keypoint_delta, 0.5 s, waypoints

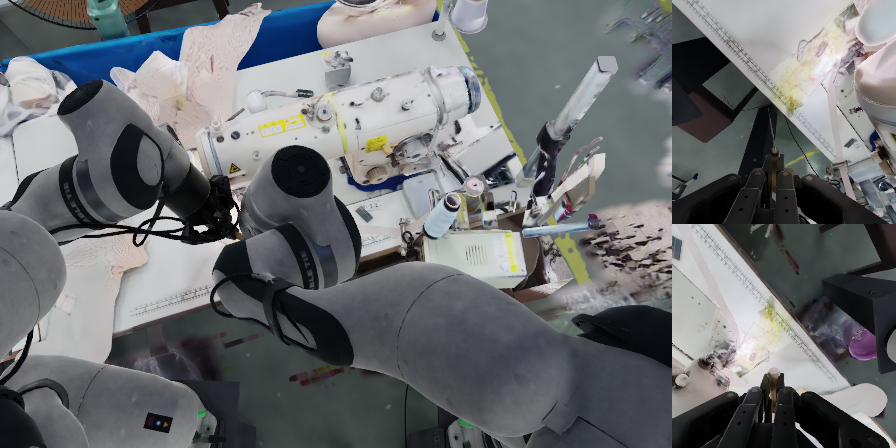R -131 921 342, -29 95 11, -37 0 -93, 12. L -166 923 356, 41 90 -16, 37 0 93, 10. Camera 1139, 2 93 37, 100 -2 0

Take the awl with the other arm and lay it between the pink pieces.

R500500500512500530488500470 L500500500497500492504500510
